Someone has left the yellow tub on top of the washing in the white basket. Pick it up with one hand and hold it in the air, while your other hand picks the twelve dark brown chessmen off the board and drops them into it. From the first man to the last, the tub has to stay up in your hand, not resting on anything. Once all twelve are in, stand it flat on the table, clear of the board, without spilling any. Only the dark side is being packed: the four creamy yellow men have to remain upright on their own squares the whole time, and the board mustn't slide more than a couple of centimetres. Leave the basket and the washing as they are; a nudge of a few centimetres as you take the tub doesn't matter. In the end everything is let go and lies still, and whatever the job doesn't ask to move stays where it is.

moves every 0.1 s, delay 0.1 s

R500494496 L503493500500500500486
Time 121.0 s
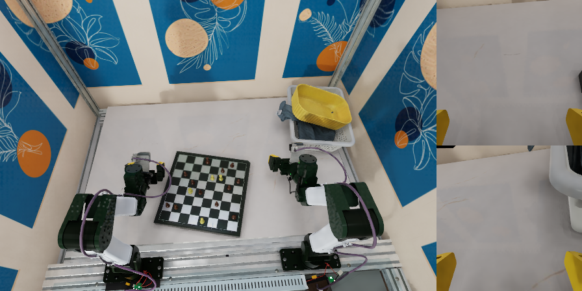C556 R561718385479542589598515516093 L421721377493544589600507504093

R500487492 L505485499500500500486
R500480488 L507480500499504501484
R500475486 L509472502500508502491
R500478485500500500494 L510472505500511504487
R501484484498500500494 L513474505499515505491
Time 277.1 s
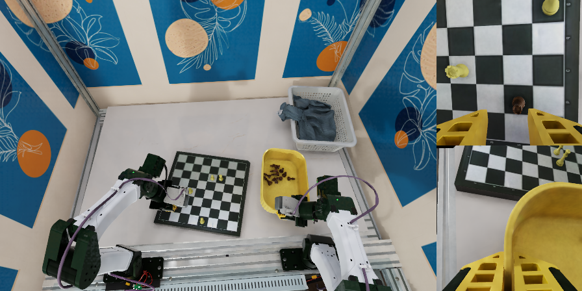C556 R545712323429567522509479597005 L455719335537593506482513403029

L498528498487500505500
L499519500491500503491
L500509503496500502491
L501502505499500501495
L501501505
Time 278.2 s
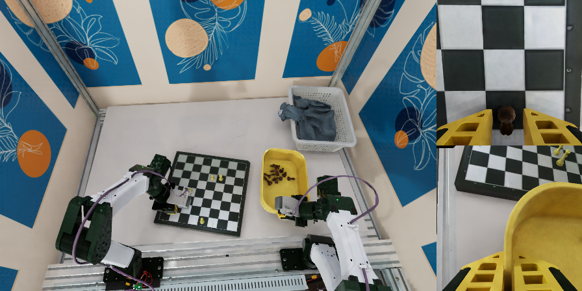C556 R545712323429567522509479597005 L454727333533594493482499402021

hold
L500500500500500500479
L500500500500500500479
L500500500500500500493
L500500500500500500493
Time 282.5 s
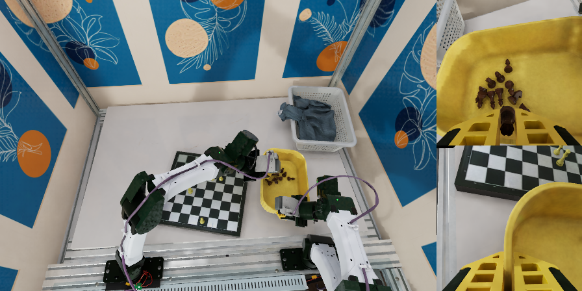C556 R545712323429567522509479597005 L542696354576564511493524403008

L530500509503497494493
L526498509503497494493
L523497508503497494493
L521496507503497494493
L520496506503498494493
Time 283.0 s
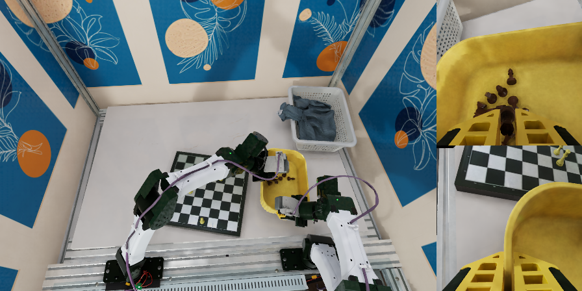C556 R545712323429567522509479597005 L549700356576564511494524403008

L520495505503498494493
L520496505503498494493
L520496505503498494493
L517495505503498494493
L515493505503497494493
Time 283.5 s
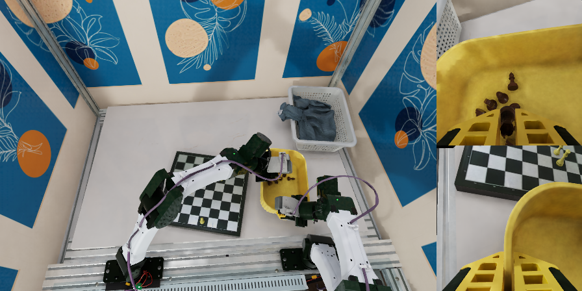C556 R545712323429567522509479597005 L551702357576564511493524403008

L513491505503497494493
L513490504503498494493
L513491504503498494493
L513491504503498494493
L511492503502498494493
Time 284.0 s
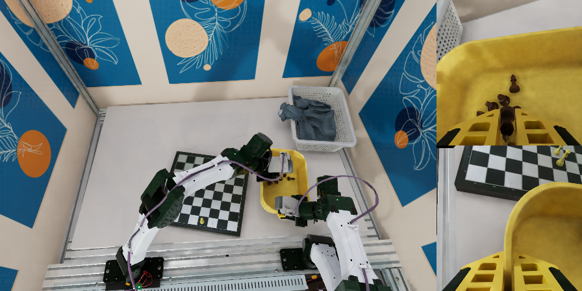C556 R545712323429567522509479597005 L553702357577563512494525403008

L508494503502499496493
L505495503501499497493
L502498502
hold
hold
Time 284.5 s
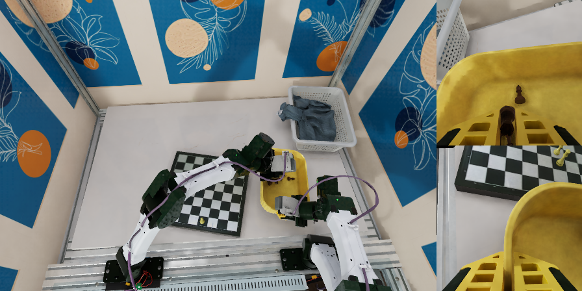C556 R545712323429567522509479597005 L555700358579559514497527404008

hold
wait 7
L497492499500500501520
L496482498500500501520
L487472493500500501515
L478463489
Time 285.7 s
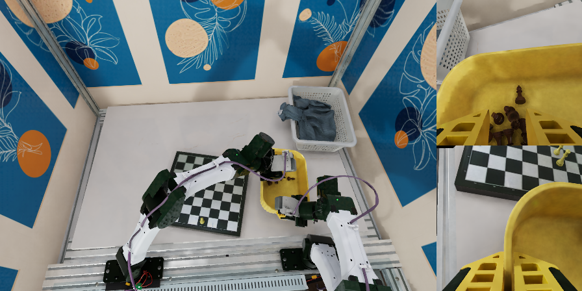C556 R545712323429567522509479597005 L555700358579559514497527404026

L469462484
L463458481
L460458479
L459464479
L460471479
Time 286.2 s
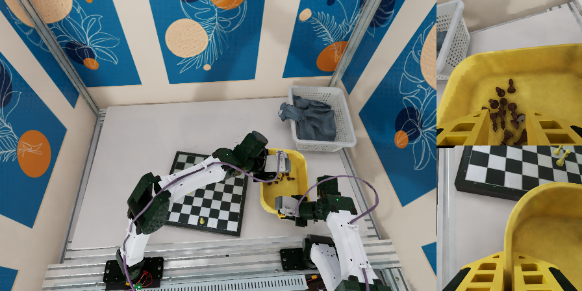C556 R545712323429567522509479597005 L547691352579560514497526404026

L463476482
L467478485
L475483490
L477484492
L477486492
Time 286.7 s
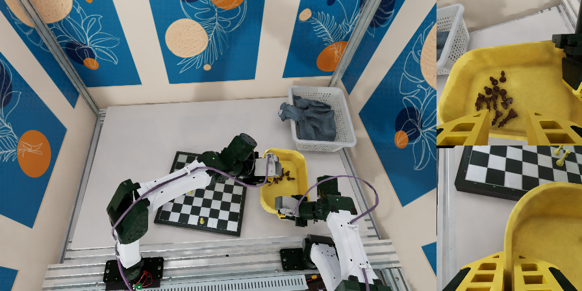C556 R545712323429567522509479597005 L539685346579559514497527404026

L476486491
L477484491
L478483492
L479485492
L479486492
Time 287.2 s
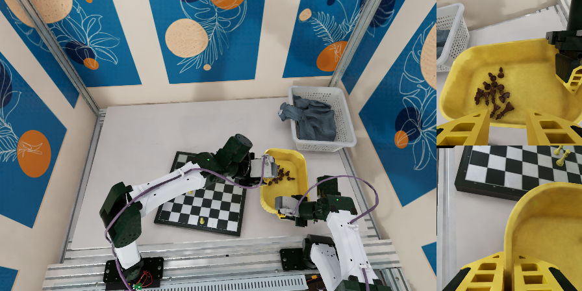C556 R545712323429567522509479597005 L535684345579560514497526404026

L480487492
L482488493
L484489494
L486490495
L486490495
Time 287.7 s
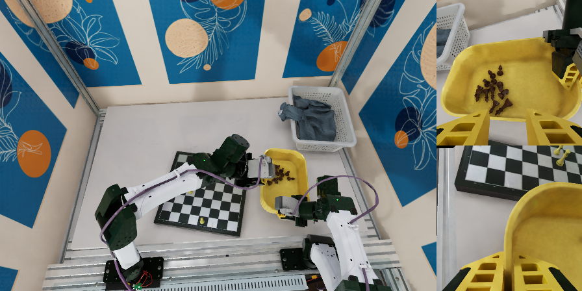C556 R545712323429567522509479597005 L533682344579560514498526404026

L486491495
L489490495
L494493496
L498498497
L500503499
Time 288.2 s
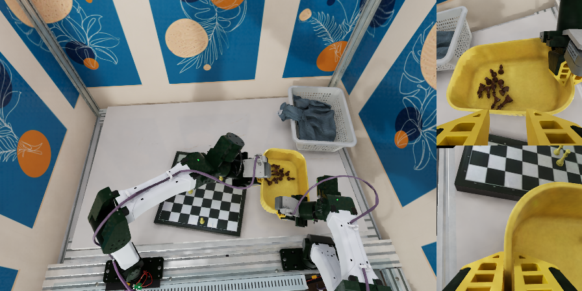C556 R545712323429567522509479597005 L530679343579559515497527404026

L500504500
L500503501
L501503501
L501502501
L501502501
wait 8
R501508500
R501516500
R500525500500500499496
R501529502
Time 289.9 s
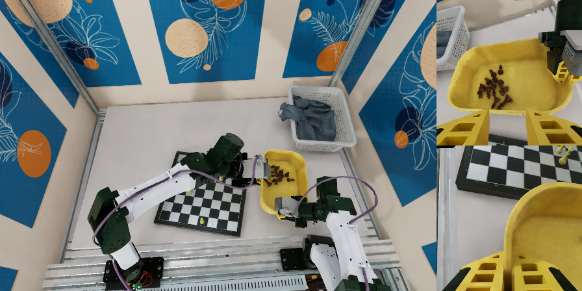C556 R545714322429567521509480598005 L530680342579559514496527404026

R502526505503500498496
R503524508504500497496
R502521508504500497496
R503520507504500498496
R503516506503501498496
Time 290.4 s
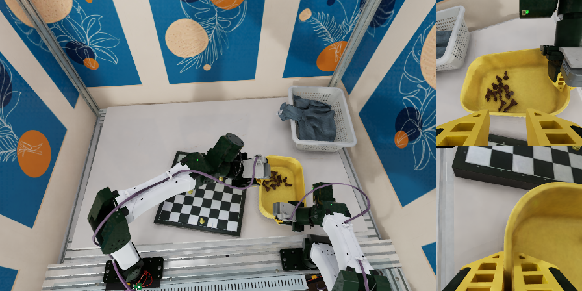C556 R545723322429567520509480598005 L530680342579559514496527404026

R503514506503501498496
R502509505503500498496
R502507504
R502506503501501498532
R502506502501501498532
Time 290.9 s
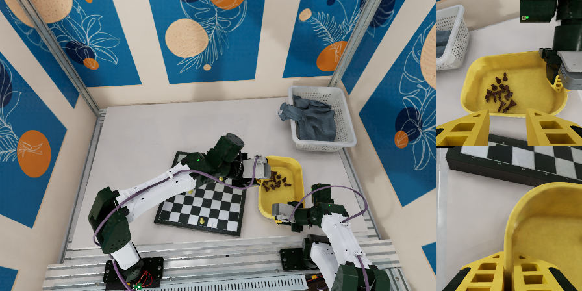C556 R545726323429567522509478597009 L530680342579560514496527404026

R502506501500501498522
R501507498
R501507496497501499500
R501506496497501499500
R502497496497501499500
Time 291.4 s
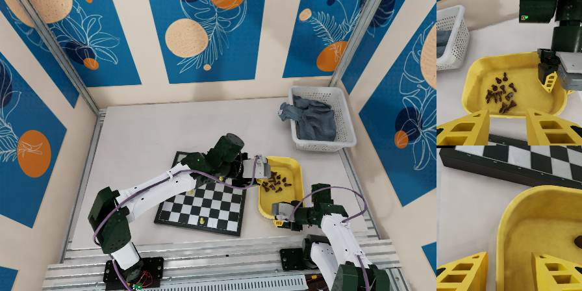C556 R545726324429567523508475597035 L530680342579560514496527404026

R502488497
R502480498
R501473497
R501468497
R501468494
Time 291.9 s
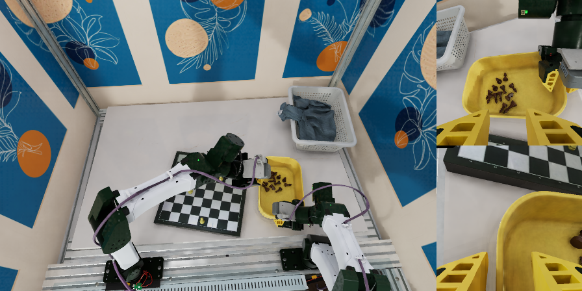C556 R545722324430567523508475596035 L530680342579560514496527404026

R501467492496500500500
R500466491496500500500
R501465490497500500500
R501464490
R501474490
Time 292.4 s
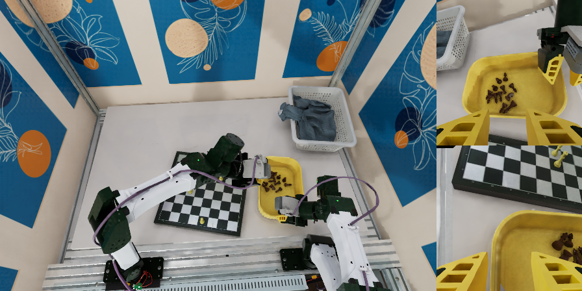C556 R546710324430567523509475597035 L530680342579560514496527404026

R500484491
R499492491
R500493494
R500492496
R500493497
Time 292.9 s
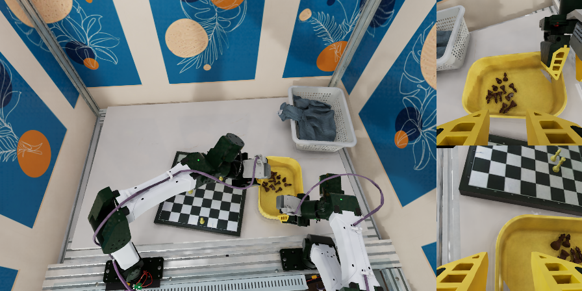C556 R546707322430568522509478597035 L530680342579560514496527404026

R501493498
R501496498
R501498499
hold
hold
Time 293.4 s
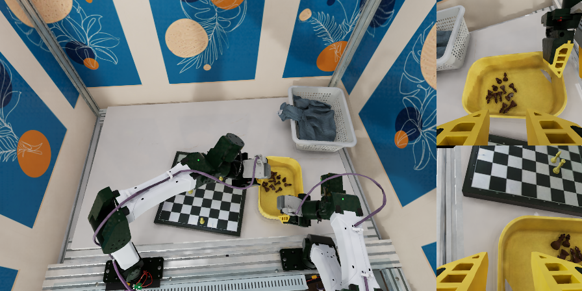C556 R546705321430568521508478597035 L530680342579560514496527404026

hold
hold
hold
hold
hold
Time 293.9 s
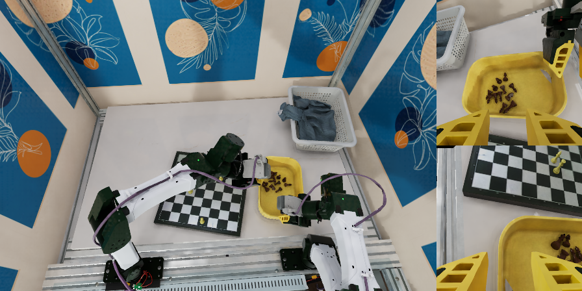C556 R546705321430568521508478597035 L530680342579560514496527404026

hold
hold
hold
hold
hold
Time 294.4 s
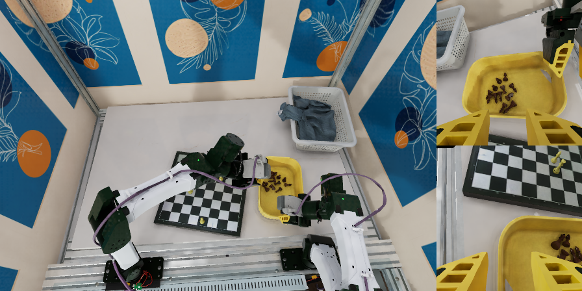C556 R546705321430568521508478597035 L530680342579560514496527404026

hold
hold
hold
hold
hold
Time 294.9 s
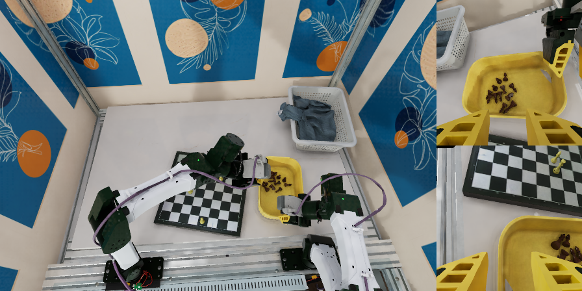C556 R546705321430568521508478597035 L530680342579560514496527404026

done
